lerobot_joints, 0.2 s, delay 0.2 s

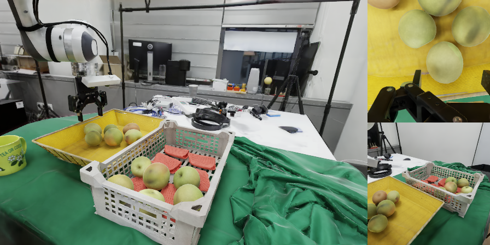R joints 11 38 20 -104 -16 140 -46, 569 321 107, 1 1 -100, -100 9 -1, 82. Camera 93 -297 357, 86 38 -34, 42 -91 5
{"j1.pos": 11.2, "j2.pos": 38.0, "j3.pos": 19.6, "j4.pos": -104.1, "j5.pos": -15.9, "j6.pos": 140.2, "j7.pos": -45.6, "grip.pos": 93}

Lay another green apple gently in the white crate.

{"j1.pos": 13.2, "j2.pos": 40.0, "j3.pos": 18.1, "j4.pos": -101.4, "j5.pos": -15.9, "j6.pos": 138.4, "j7.pos": -44.4, "grip.pos": 94}
